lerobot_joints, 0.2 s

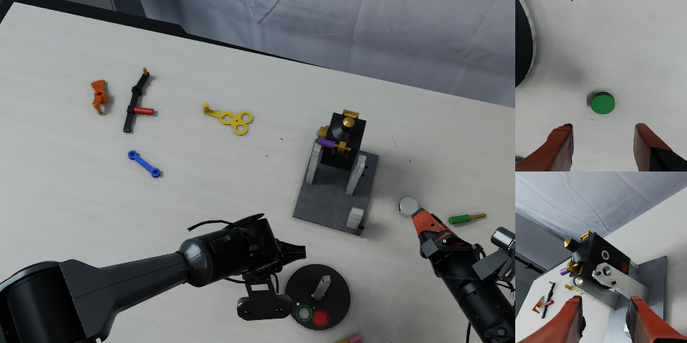R joints -12 93 -29 -59 -55 79, 375 -221 181, 80 53 -26, 17 -64 -75, 32. L joints -41 113 -76 10 55 109, 281 30 63, 17 6 -98, -31 95 1, 42. Camera 68 -32 895, 41 10 -91, 25 -97 0
{"right_j1.pos": -12.3, "right_j2.pos": 93.3, "right_j3.pos": -29.3, "right_j4.pos": -58.7, "right_j5.pos": -55.3, "right_j6.pos": 78.9, "right_grip.pos": 32, "left_j1.pos": -41.0, "left_j2.pos": 112.8, "left_j3.pos": -75.9, "left_j4.pos": 10.3, "left_j5.pos": 55.2, "left_j6.pos": 109.0, "left_grip.pos": 42}

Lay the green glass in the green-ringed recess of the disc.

{"right_j1.pos": -12.3, "right_j2.pos": 93.3, "right_j3.pos": -29.3, "right_j4.pos": -58.7, "right_j5.pos": -55.3, "right_j6.pos": 78.9, "right_grip.pos": 33, "left_j1.pos": -40.7, "left_j2.pos": 114.0, "left_j3.pos": -75.4, "left_j4.pos": 10.4, "left_j5.pos": 53.7, "left_j6.pos": 108.9, "left_grip.pos": 43}
